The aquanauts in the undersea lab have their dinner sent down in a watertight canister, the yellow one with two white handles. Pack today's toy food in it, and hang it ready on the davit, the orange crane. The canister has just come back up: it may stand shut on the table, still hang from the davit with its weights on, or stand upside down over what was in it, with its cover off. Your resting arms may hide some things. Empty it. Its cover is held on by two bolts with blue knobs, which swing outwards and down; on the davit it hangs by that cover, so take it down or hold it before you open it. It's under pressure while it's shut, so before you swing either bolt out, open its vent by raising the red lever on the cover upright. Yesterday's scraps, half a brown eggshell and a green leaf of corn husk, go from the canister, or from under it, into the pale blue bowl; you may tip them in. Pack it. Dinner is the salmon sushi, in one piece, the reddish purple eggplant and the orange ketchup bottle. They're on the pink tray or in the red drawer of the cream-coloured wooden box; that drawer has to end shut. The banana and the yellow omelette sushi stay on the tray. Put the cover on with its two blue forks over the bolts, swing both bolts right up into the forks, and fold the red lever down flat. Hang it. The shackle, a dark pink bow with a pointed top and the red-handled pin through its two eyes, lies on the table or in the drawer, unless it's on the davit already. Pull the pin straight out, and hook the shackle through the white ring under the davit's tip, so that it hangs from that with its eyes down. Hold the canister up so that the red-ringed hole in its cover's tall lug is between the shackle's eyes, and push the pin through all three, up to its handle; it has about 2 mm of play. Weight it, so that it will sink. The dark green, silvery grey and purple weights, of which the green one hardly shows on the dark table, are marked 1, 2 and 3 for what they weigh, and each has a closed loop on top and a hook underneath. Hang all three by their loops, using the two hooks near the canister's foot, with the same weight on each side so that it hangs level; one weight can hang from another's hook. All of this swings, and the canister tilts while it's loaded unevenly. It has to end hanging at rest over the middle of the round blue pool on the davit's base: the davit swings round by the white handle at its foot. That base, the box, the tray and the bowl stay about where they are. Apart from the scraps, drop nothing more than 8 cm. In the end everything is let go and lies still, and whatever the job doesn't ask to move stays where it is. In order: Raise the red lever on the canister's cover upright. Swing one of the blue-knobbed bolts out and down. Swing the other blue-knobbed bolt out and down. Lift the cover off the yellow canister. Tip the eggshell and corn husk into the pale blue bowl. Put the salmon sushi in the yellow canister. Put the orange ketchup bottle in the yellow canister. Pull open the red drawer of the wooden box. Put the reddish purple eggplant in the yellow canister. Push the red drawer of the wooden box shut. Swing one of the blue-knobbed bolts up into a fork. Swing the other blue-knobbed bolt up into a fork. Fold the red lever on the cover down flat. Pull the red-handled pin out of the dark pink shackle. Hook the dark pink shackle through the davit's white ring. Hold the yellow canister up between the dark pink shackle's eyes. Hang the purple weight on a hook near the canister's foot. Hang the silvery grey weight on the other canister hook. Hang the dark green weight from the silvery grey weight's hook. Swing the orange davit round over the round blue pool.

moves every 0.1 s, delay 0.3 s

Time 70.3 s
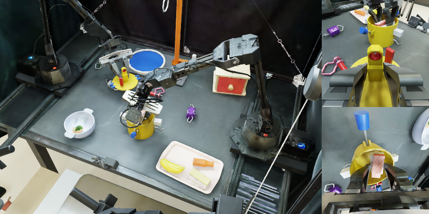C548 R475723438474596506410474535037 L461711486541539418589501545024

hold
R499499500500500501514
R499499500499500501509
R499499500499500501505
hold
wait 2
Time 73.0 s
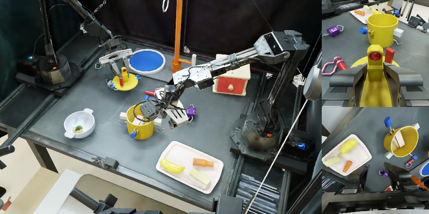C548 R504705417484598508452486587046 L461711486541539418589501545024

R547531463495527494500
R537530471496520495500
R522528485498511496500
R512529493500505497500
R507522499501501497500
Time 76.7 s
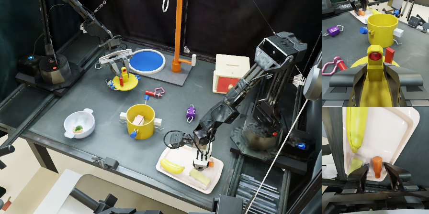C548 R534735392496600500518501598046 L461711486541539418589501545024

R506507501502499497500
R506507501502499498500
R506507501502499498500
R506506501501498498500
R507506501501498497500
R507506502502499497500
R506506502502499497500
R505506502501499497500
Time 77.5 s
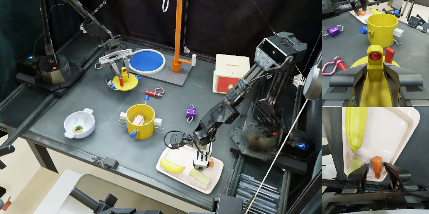C548 R534735392496600500518501598046 L461711486541539418589501545024

R507506502501499497500
R508506502
R508506502502499498500
R506506502
R506505501
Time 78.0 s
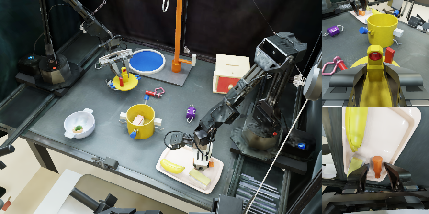C548 R535735392497600500517501598046 L461711486541539418589501545024

R506505501
R506505501
R506505501
R506505501501499498500
R506505501501499498500
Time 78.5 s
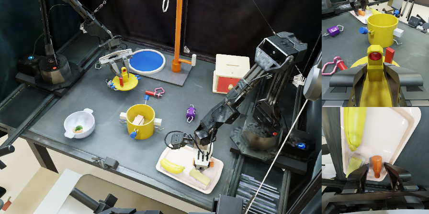C548 R535735392496600500518501598046 L461711486541539418589501545024

R505505501
R505505502502499498500
R505505502502499498500
R505505501502499497500
R506505501501499497500
R506506501501499498500
R504505501
R505505501502498498500
R505505502502499498500
R505505501502499498500
R505505501501499498494
R505505501501499498494
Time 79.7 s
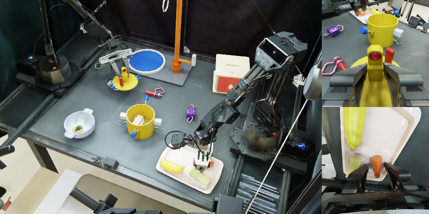C548 R535735392496600500518501598046 L461711486541539418589501545024

R505505501501498498489
R505505501502498497489
R505505501502499497489
R505505501501499498489
R505506501501499498489
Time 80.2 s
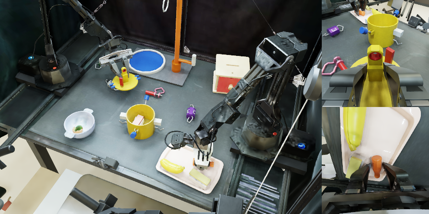C548 R535735392496600500518501598037 L461711486541539418589501545024

R504505500501499498489
R504505501501499498494
R504505501501499498494
R504505501501499498494
R504505501501499498504
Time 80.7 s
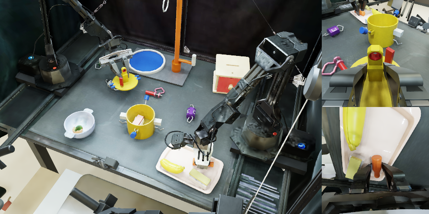C548 R535735392497600500518500598027 L461711486541539418589501545024

R504505501
R505505501
R504505502
R504505502
R505505501
R504505502
R505505501
R505505501
R505505501
R504505502
R505505501
R504493501
R504481501
R499470503501502499500
R492465504501505499500
R476466517503520497500
R461469530504534494500
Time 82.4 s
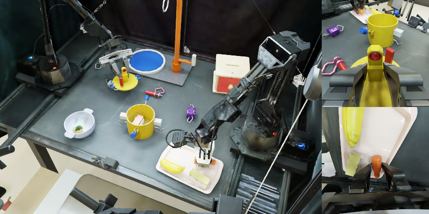C548 R537733393498600501518499598027 L461711486541539418589501545024

R449471543505545492500
R444473549506550491500
R442473551506552490500
R441473551506553490500
R441473551506552490500
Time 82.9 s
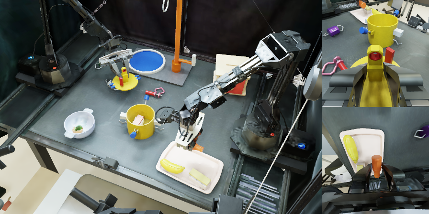C548 R523718403507600504557492582027 L461711486541539418589501545024

R441473551506552490500
R443472550506552490500
R444472548506551491500
R455481539504540493500
R466491530503529495500
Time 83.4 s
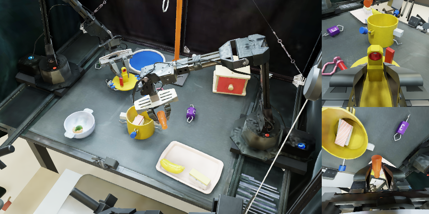C548 R498707425525597500596475513027 L461711486541539418589501545024

R480503517502516497500
R489510508501508499500
R495507503501503500500
R497501503
R498497502
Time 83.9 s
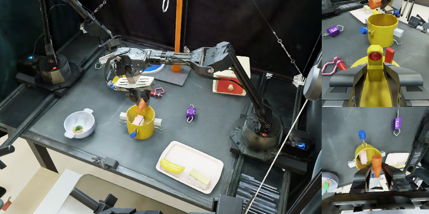C548 R483704438532594491588466466027 L461711486541539418589501545024

R499496502
R499496502
R499495502
R499495502
R499495502
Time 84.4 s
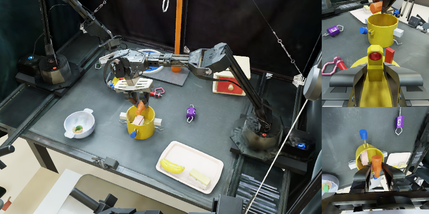C548 R482707438533594490587466464027 L461711486541539418589501545024

R499495502
R499495502
R499495502
R499496502
R499497502
R499497502
R500497502
R500497502
R500497502
R500497502
R500497502
R499497501
R500497501
R500497501
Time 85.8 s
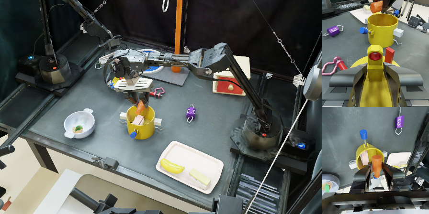C548 R482706438533594490587466464027 L461711486541539418589501545024

R500503499
R500507497499500501500
R500511495
R501513493498500501500
R502516494
R503517495
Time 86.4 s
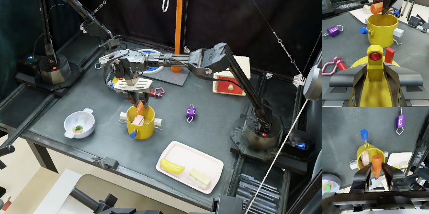C548 R481708438532594490587467463027 L461711486541539418589501545024

R503517496
R504518497
R504519497
R504520496
R504521495
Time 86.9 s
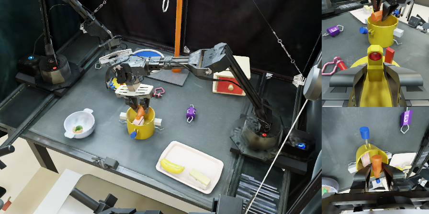C548 R482714438530595489587468463027 L461711486541539418589501545024

R504521495
R504515496
R504509496
R504505496
R503504496
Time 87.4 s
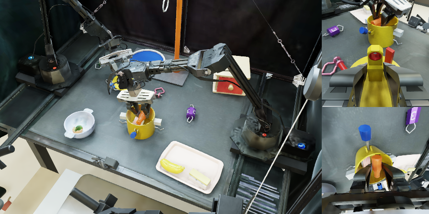C548 R482721437530595489587468463027 L461711486541539418589501545024

R502504497
R503504496
R503504496
R502504497
R502504497
R503503496
R503504496
R502503497
R502503497
R503503496
R503503496
R503503496499499499514
R502503497499499499509
R502504496499499499505
R502503496
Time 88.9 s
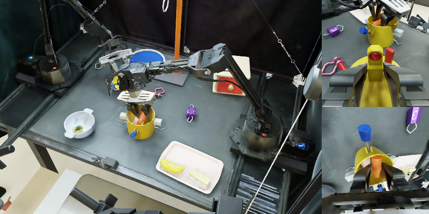C548 R483722437530595489587468463029 L461711486541539418589501545024

R503503497
R503503496
R503504497
R502503497
R503502497
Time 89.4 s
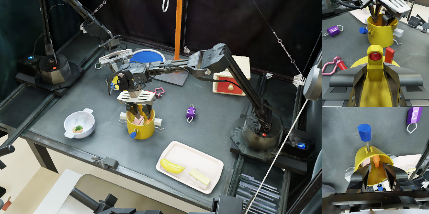C548 R483722437530595489587468463036 L461711486541539418589501545024

R503502497
R502503496
R503502497
R503502497
R503502497
R502503497
R502503496
R502502497
R502502497
R502503497
R502502497
R501501498
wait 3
R496489501500500500510
R493477503500500500510
R493466506501499501506
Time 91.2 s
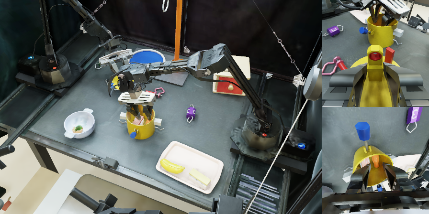C548 R483722436531594488587467463036 L461711486541539418589501545024

R495462509503499502500
R516466517509497504500
R534468524515495508500
R553472529520494510500
R564477533522493510500
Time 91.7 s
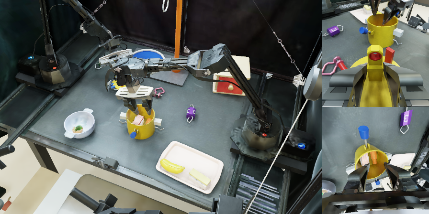C548 R483714438533594490587466464045 L461711486541539418589501545024

R570482535521492509500
R572488535520493508500
R573495536516495507500
R573500536513496505500
R574507535509498503500
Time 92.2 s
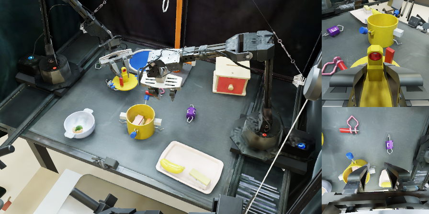C548 R508704448520596520594487468045 L461711486541539418589501545024

R573511534507499502500
R573514534505500501500
R573515533504500500500
R573516532503500500500
R572517531503500500500
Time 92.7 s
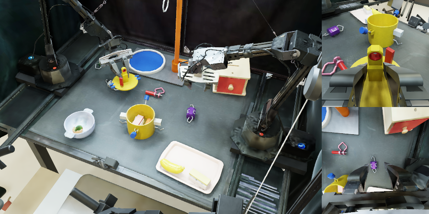C548 R536704461512593534596498472045 L461711486541539418589501545024

R559517527
R546518522502501501500
R526520516
R514522513
R505517507
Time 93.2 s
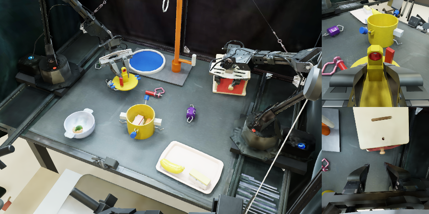C548 R569710475510591539597500474045 L461711486541539418589501545024

R503510504
R503506502
R503505501
R503505501
R502504501
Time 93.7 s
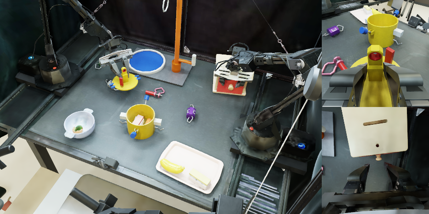C548 R573715479509591540597502474045 L461711486541539418589501545024

R502504501
R502504501
R502504501
R502504501
R502504501
R502504501
R501502501
R501502501
R501502501
R502502501
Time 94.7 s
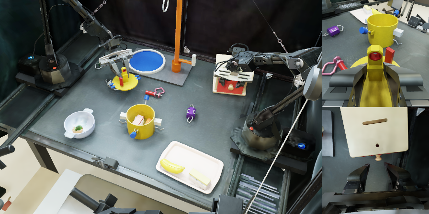C548 R574716479509591540597502474045 L461711486541539418589501545024

R502502501
R501502501
R501502501
R502502501
R501502501
R501502501
R503509504
R503515506
R504516506500502499500
R504515505
R503512504
R503512503
R503510503
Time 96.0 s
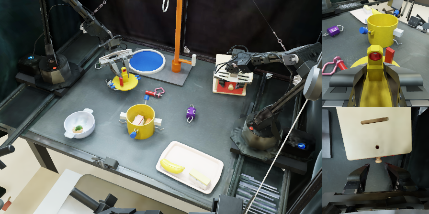C548 R574720480510591540597501474045 L461711486541539418589501545024

R503510503
R503510504
R503510503
R503507502
R503504501
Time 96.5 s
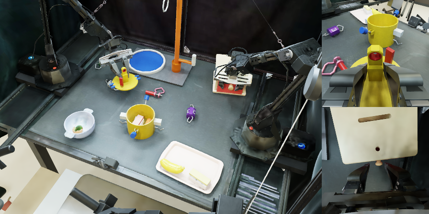C548 R575723481510591540597501474045 L461711486541539418589501545024

R502503500
R501503500
R502503500
R502503499
R502503499
R502502500
R502502500
R501502500
R501502500
R502502500
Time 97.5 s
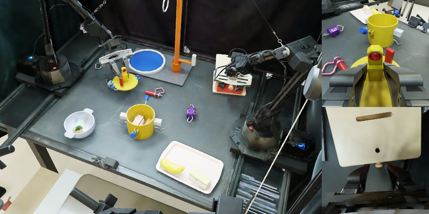C548 R575725482510591540597501474045 L461711486541539418589501545024

R501502500
R502502500
R501502500
R501502500
R502502500
R502502500
R501502500
R501502500
R502502500
R501502500
R501502500
R502502500
R501502500
R502502500
R502502500
R501502500
R501502500
R501502500
R501502500
R501502500
R501502500
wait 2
R501501500499500500494
R501501500499500500494
R501501500500500500488
R500500501500500500488
R500500500500500500488
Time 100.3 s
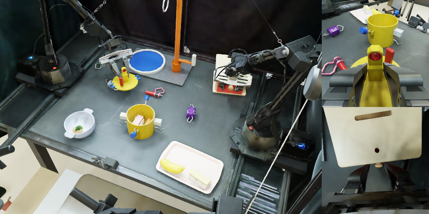C548 R575725482510591540596501473042 L461711486541539418589501545024

R500500500500500500488
R499500500500500500488
R499500500500500500488
R499500500500500500488
R499500500500500500494
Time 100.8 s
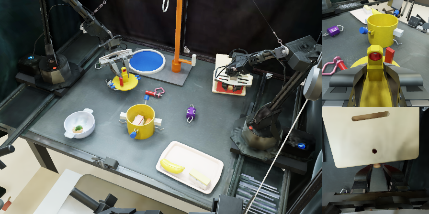C548 R576725482511591539596500473023 L461711486541539418589501545024

R499500500500500500494
R499500500500500500494
R498500500500499500504
hold
hold
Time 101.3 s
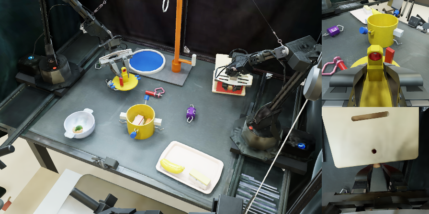C548 R576725482511591539596500473021 L461711486541539418589501545024

R497500491
R495500482
R494500475
R494500473
R494500472
R494500472
R495500472
R495500472
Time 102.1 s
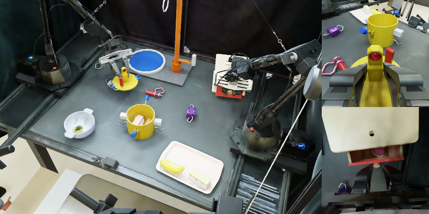C548 R574725474511591539596500472021 L461711486541539418589501545024

R495500473
R495500474
R497500484
R499499493
hold
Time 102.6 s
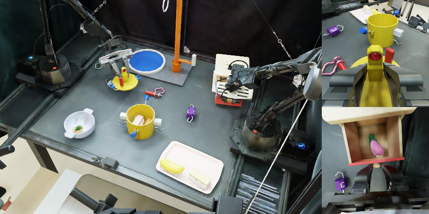C548 R572725462511591539596501472021 L461711486541539418589501545024

hold
hold
hold
R500500500500500500521
R500501500500500500521
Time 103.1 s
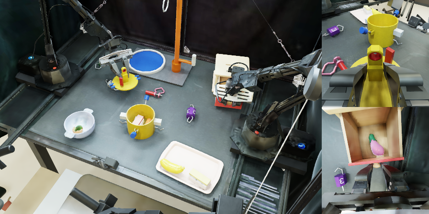C548 R571725459511591540596501472021 L461711486541539418589501545024

R500501500500500500514
hold
hold
hold
hold
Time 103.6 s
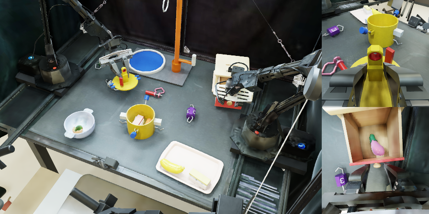C548 R571725459510591540596501473041 L461711486541539418589501545024

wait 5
R500490496
R498480492
R497469493498499500500
R495461498497499501500
R497457506495499503500
R500456513493500504500
R501469523488500505500
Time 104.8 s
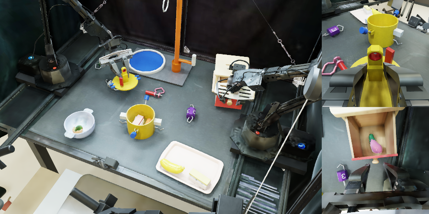C548 R571719457511592539597499474041 L461711486541539418589501545024

R502481530484500506500
R501493533483499507500
R501497531485500507500
R499498527488500506500
R498498523491499505500
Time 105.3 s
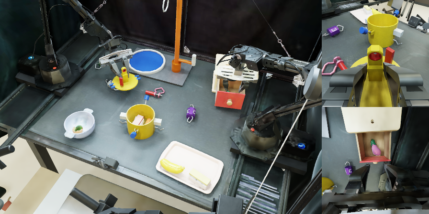C548 R573707463507597522598498479041 L461711486541539418589501545024

R498499519494499504500
R498499516496500503500
R499499514497500503500
R499497511498500503500
R498499508
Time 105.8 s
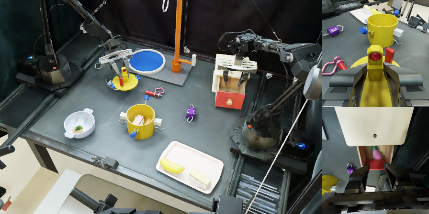C548 R574709472502600503598499481041 L461711486541539418589501545024

R498501507
R498502507
R498502506
R499500504
R499499503
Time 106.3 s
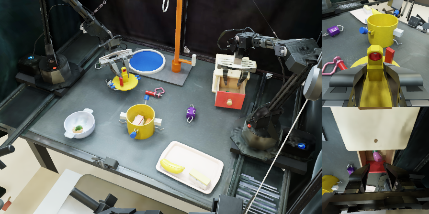C548 R574711474500600499598499481041 L461711486541539418589501545024

R500498502
R499498502
R500498502
R499498502
R500498502
R500498502
R499498501
R499498501
R499498502
R499498501
R499498501
R499507501
R499515501
R498521501
R498522501
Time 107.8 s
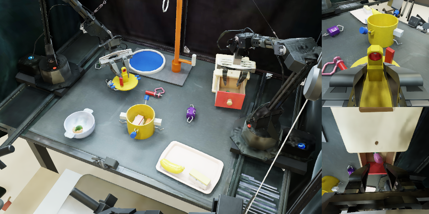C548 R574712475500600500598500482041 L461711486541539418589501545024

R498523501
R498523501
R498515501
R497511501
R497511501
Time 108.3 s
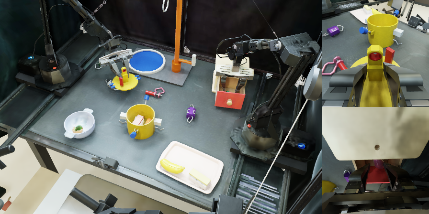C548 R574722474500600500598500481041 L461711486541539418589501545024

R497513500
R497512499
R497507499
R496504497
R496502495
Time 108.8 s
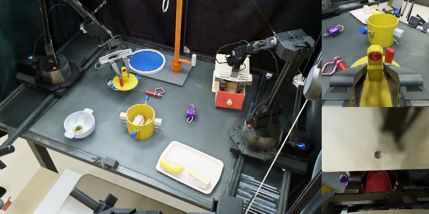C548 R574729474500600500598500481041 L461711486541539418589501545024

R496501495
R497500495
R496499494
R496498495
R496497498
